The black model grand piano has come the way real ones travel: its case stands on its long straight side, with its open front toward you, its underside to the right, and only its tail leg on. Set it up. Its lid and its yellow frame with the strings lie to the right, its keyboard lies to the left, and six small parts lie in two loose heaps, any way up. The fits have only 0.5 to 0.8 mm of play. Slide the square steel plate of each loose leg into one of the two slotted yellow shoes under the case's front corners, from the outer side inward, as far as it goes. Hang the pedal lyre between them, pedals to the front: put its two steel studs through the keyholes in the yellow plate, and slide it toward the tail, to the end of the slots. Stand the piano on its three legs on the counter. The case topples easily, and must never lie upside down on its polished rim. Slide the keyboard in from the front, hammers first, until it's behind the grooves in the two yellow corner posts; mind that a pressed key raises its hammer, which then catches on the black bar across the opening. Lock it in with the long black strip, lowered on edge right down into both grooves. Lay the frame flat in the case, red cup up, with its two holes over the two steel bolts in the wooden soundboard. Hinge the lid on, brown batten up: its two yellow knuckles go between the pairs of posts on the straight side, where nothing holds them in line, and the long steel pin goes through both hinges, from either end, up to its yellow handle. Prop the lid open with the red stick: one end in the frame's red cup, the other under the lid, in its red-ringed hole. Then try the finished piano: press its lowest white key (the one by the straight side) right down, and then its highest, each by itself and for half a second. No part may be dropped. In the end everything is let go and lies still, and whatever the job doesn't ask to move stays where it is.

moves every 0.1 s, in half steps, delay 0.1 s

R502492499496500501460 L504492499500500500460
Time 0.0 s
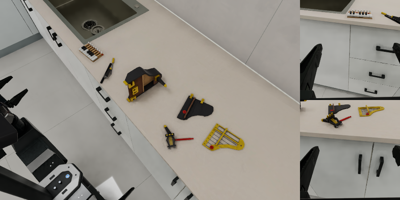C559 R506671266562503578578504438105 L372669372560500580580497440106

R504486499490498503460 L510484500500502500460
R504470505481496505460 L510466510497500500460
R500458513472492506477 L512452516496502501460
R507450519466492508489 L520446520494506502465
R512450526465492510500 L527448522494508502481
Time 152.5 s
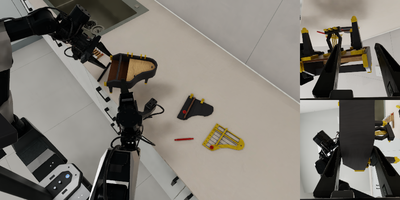C559 R484649359475495597488599501040 L465654388570570486536483592052

R570546532495472486490 L488508530535516496500
R577546518497472490490 L486510528533514497500
R582548508498474491490 L488508527532514498500
R559538505498486494490 L491504517519510498500
R553542500498490497490 L489504519522510498500
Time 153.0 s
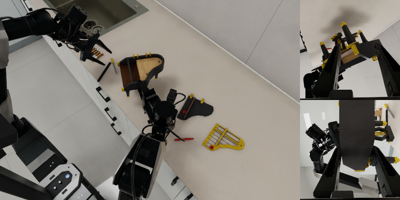C559 R499657362452499588497600500040 L463657394570571496547459578052

R547548492499482496490 L487506523532516498500
R535556493498488497490 L485508527536516500500
R528560501 L484508528534516502500
R507548499 L482508526532516503500
R497538500 L481508527534516502500
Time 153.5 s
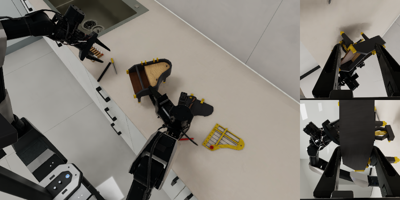C559 R505665361446499584500600501040 L459659401569572506558439554052

R497526500 L480508526534516504500
R497520500 L478510524534516504500
R497516500 L478508524534516504500
R499514498 L477510523533516507500
R499514498 L477508523532516508500
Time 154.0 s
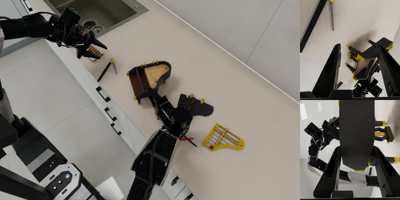C559 R505667361446499584500600501040 L454662408568571518568430524052

R497514500 L477508523532516508500
R497514500 L476508524532516508500
R499514498 L474508522532516508500
R499512498 L473508521533516510500
R499510498 L473508521533516513500
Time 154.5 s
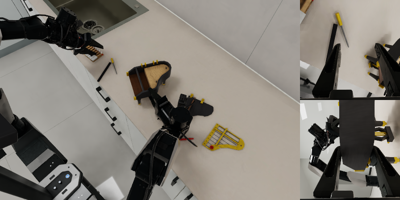C559 R505667361446499584500600502040 L449665414565571528575434492052

R500506500 L473508518531516511500
R500506500 L473508518531514511500
L471508518531514514500
L471506518529516515500
L471506518529514515500
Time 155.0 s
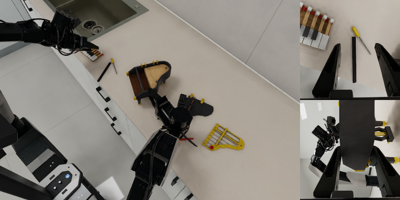C559 R505667361446499584500600502040 L442667418561569538579451463052

L469508516531514517500
L470508513529514518500
L468508514529514518500
L470506513526514518500
L472506509522512516500
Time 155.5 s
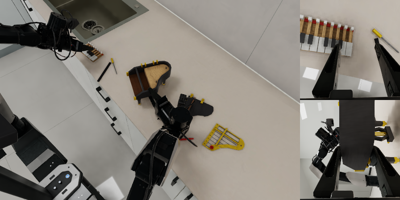C559 R505667361446499584500600502040 L435670423556567548578477442052

L478504507517508512500
L482502503515506509500
L485502504513506507500
L485502504512506509500
L484502505512506509500
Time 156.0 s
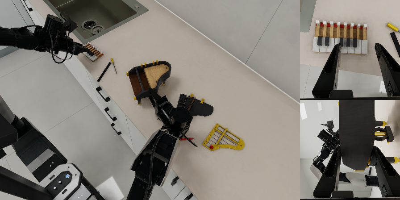C559 R505667361446499584500600502040 L430671424552566553576492435052

L490500503508504504500
L491498502505502504500
L491498502506504505500
L494498502505502504500
hold
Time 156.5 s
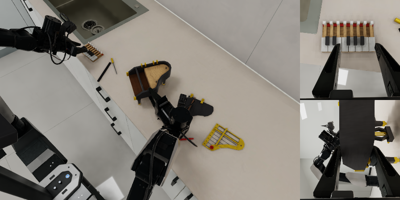C559 R505667361446499584500600502040 L428671425551566556574500433052

hold
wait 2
L506512501
L512528503500502500500
L514542505
L512546506
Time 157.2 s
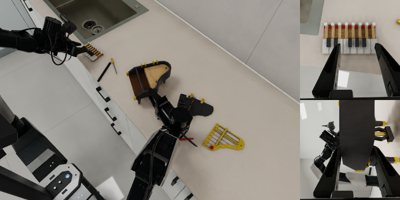C559 R505667361446499584500600502040 L429674426551564557574500433052

L511540504
L510530503
L508524501
L508520501
L507518502
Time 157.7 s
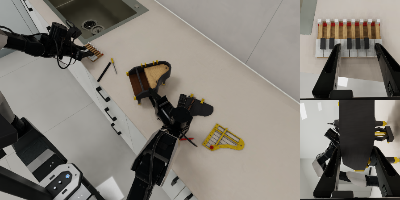C559 R505667361446499584500600502040 L431681428551565556574500433052

L507518502
L505518504
L505516504
L501510502
L500506500
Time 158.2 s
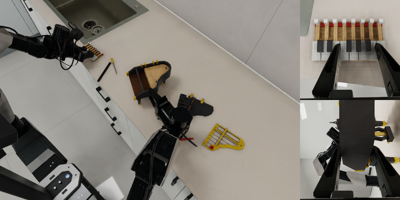C559 R505667361446499584500600502040 L432684429551565556574500433052

hold
hold
L502502499498500501460
L502502499498500501460
L503502500498500501462
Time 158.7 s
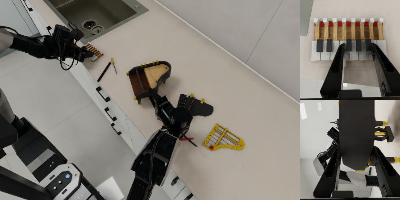C559 R505667361446499584500600502040 L432684428551565556574500432035

L500504500498500501466
L500502500498500501466
L500502500498500501466
L502482499
L502462499
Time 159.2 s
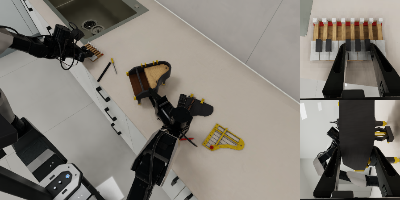C559 R505667361446499584500600502040 L432684429551566555574500432035

L502448499
L504438502505500496490
L505452504506500495490
L505472504506502495490
L503486500
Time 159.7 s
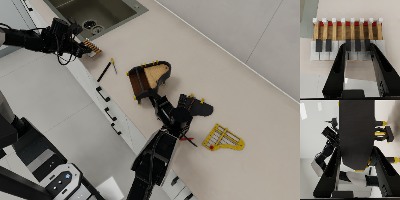C559 R505667361446499584500600502040 L432677428550567555574500432035

L501488502
L501488502
L501488502
L501490502
L501494502
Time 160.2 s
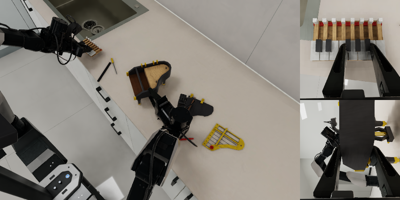C559 R505667361446499584500600502040 L432675429551566556574501432035

hold
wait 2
L511500489498502501490
L523498477498506501490
L542494460499512498490
L552492450499514498490
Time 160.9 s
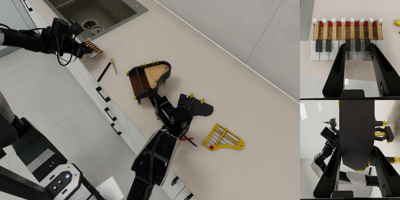C559 R505667361446499584500600502040 L436675425553567553571500429035

L554490448500514500490
L553488444500514500490
L550490441500514500490
L551490438499514498490
L534494459499510498490
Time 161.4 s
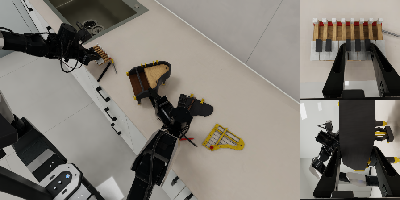C559 R505667361446499584500600502040 L447673411559566546562500421035

L533492457500510500490
L535492447500512500490
L546488432499516498490
L530492454500510500490
L527492454500510500490
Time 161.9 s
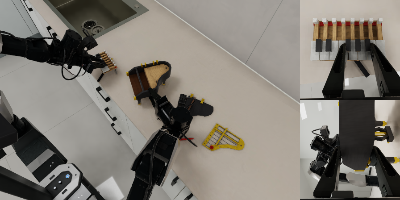C559 R505667361446499584500600502040 L455671399563566540553500415035

L529492442500512500490
L536490429500516500490
L525492450500510500490
L523490452499510498490
L523490442499512498490
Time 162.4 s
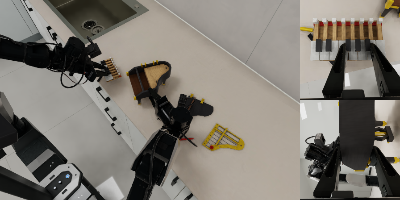C559 R505667361446499584500600502040 L461669387567566535546500411035

L528488425500514500490
L520492447500510500490
L518490448499510498490
L516492445500510500490
L516490439500512500490
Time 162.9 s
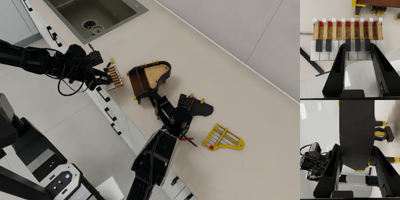C559 R505667361446499584500600502040 L465666373570566528537501407035

L514492449499510498490
L510494467
L513500475500504500490
L516500478500506500490
L515502481
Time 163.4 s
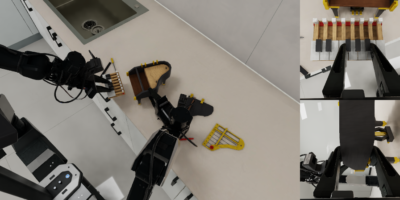C559 R505667361446499584500600502040 L468665365572565524532500405035

L512504483
L511502484500504500490
L507502489
L510504497
L514506502
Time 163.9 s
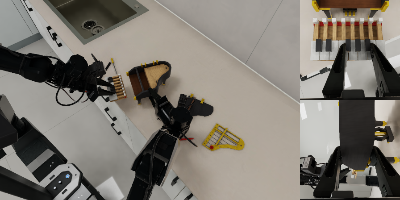C559 R505667361446499584500600502040 L470665362572565523530500405035

L514504505
L510502503
L506500501
hold
hold
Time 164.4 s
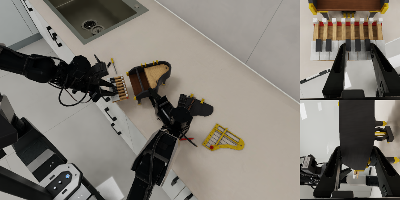C559 R505667361446499584500600502040 L472666362572565523530500404035

hold
L507500502
L512500503
L515500503
L514504502
L507502502
hold
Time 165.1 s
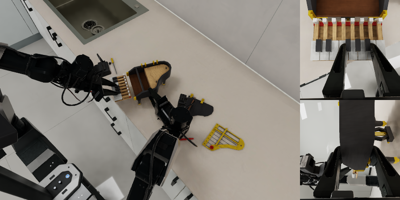C559 R505667361446499584500600502040 L474666363573565523530500404035

hold
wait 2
L502500499
L500498497502500499490
L502500499
L506502501
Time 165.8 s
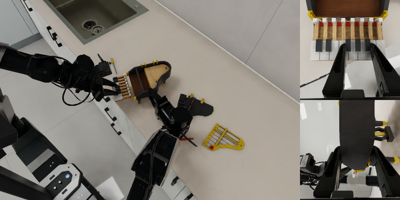C559 R505667361446499584500600502040 L475666363573564523530500404035

L510504503
L512506503
L512504503
L511502504
L514500505
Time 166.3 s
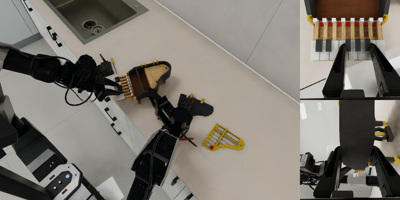C559 R505667361446499584500600502040 L477666363573564523530501404035

L511502504
L507502502
L504502502
hold
hold
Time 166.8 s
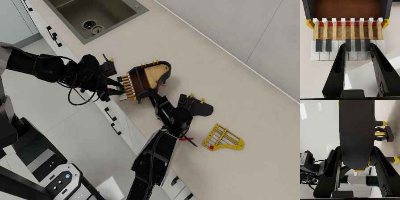C559 R505667361446499584500600502040 L479667364573565523530501404035

hold
hold
L506502501
L510502503
L518502507
L523504507
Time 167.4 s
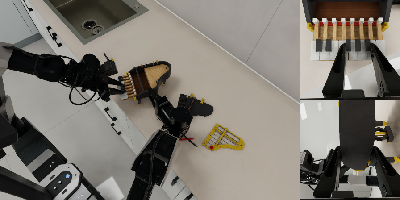C559 R505667361446499584500600502040 L480666364573564523530501404035

L518504507
L515502506
L515502506
L516500505
L515500506
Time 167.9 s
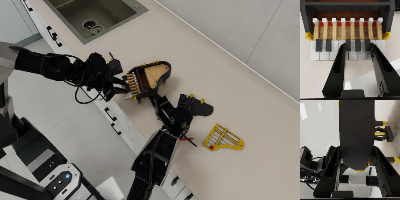C559 R505667361446499584500600502040 L484667366573564523530501404035

L514500505
L514500505
L511500504
L510500503
L504500502
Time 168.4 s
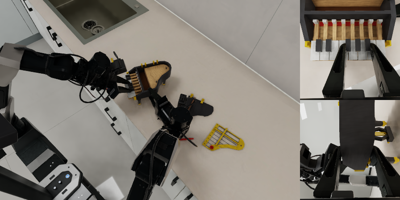C559 R505667361446499584500600502040 L487667367573564523530501404035

hold
hold
hold
L504502502
L507502502
L515500506
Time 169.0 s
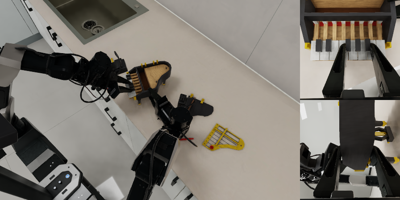C559 R505667361446499584500600502040 L488667367573564523530501404035

L519500505
L516500505
L514500505
L514500505
L516500505
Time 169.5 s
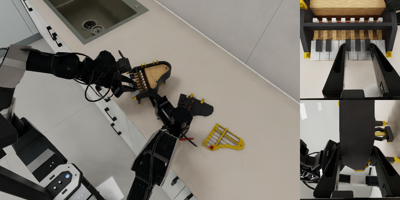C559 R505667361446499584500600502040 L492667368573565523530501404035

L511500504
L510500503
L510500503
L507500502
hold
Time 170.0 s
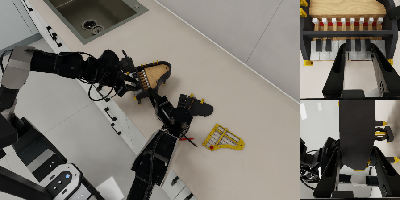C559 R505667361446499584500600502040 L494667369573565523530501404035

hold
hold
R498500501500500500523 L501500502500498500514
R498500501500500500523 L501500502500498500512
R500498500500500500520 L502500499499500498511
R502486499
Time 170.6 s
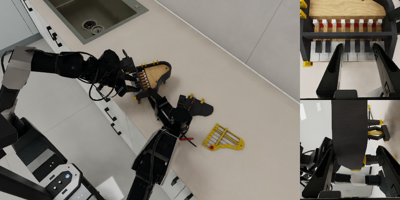C559 R505670361445500584499600499061 L494666369573564523530501404046

R503486500
R503488500
R503492500
R505492491 L485488494
R509494485 L474476490
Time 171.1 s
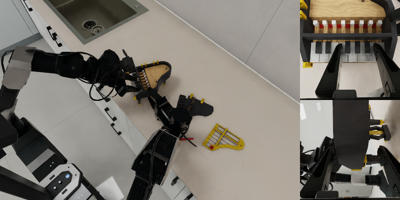C559 R504668361445500584500600500061 L494667369573564523530500405047

R509494488 L479474489
R512500483 L483480491
R514502479 L485488491
R517502479 L485492491
R514500482 L488490491
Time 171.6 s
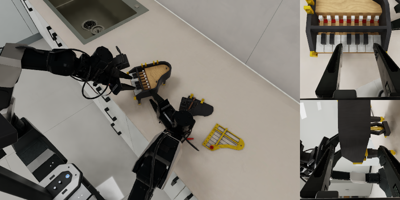C559 R507668357445499584500600500061 L489662368573564523530500405047

R511500484 L488488491
R509500488 L492492493
R509500488 L496498495
R509500488 L499500496
R510500487
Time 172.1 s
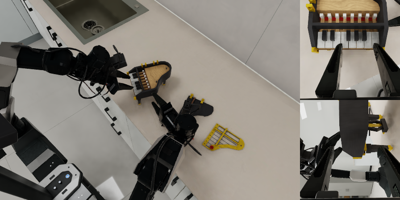C559 R509668354445499584500600500061 L488661367574564523530500405047

R507500492
R504500495
hold
hold
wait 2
R508500501503504498460 L496504508500496503479
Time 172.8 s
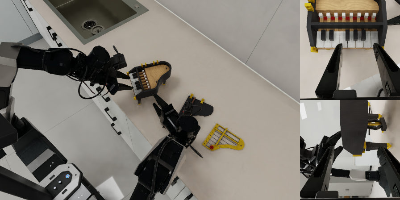C559 R510668353445500584500600500061 L488661367573564523530500405047

R517500502504508495460 L492506516499490506479
R532500503503516485472 L484510528496478511488
R545500503504522479491 L477510536493470513500
R553494500504524476500 L469510542491468515500
R556496497503526475500 L464508545493466513500
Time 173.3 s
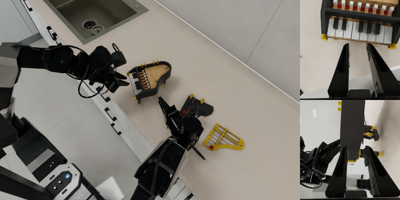C559 R517668353457503590514599504021 L482663372561572532547499412027

R556496494502526473500 L459508545495466514500
R555494493502524473500 L456510541497466515500
R555496490499524473500 L455516540498464514500
R555498490498524471500 L453518541500464513500
R555498486497522470500 L451526541500464513500
